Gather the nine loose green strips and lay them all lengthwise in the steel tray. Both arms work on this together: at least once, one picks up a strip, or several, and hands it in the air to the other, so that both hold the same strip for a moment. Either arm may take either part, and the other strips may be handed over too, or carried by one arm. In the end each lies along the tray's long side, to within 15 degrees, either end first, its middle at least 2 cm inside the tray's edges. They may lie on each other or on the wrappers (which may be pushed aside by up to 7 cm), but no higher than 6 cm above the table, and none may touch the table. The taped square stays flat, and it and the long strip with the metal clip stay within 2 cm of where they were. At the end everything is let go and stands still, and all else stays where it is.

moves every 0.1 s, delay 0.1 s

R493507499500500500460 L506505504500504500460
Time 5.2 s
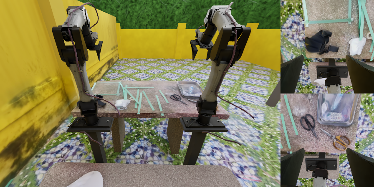C529 R598544443498589546600502501087 L423545444500588548600500500087

R487513498499500500460 L512511508499508501460
R474525494498500500472 L523521516498517501472
R464529490500500499493 L533528521498524502494
R454537486500501499500 L542538527497531502500
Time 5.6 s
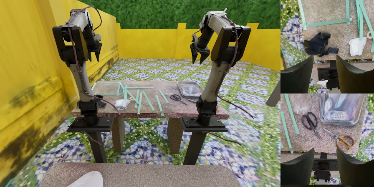C529 R593552443496591542600503503044 L426549447503588548600501491044

R451543485499503499500 L548544530496536502500
R449548485498505499500 L551546531495538502500
R450550486497506499500 L552547530495539502500
R451549487498507499500 L553546530496540502500
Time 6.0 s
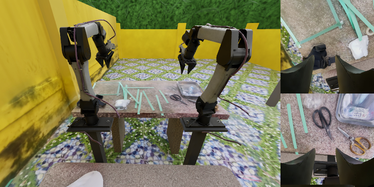C529 R574568439495592538600502508042 L441563458515590540590504457043

R451548488498507499500 L553545530496541501500
R450550489498507498500 L553545530496541501500
R449554490497506498500 L554543533497542500500
R453554490497506498500 L556536538500542499500
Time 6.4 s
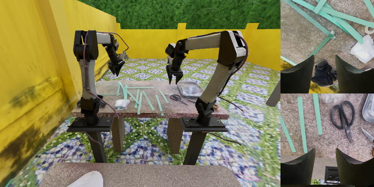C529 R555586435495593535600502508042 L457581467525594523566501425043

R456551491497506498500 L557534539501542498500
R464543493499506498500 L555535536501541498500
R469537494500505498500 L553536533500539498500
R480526496501505499500 L546532528501530497500
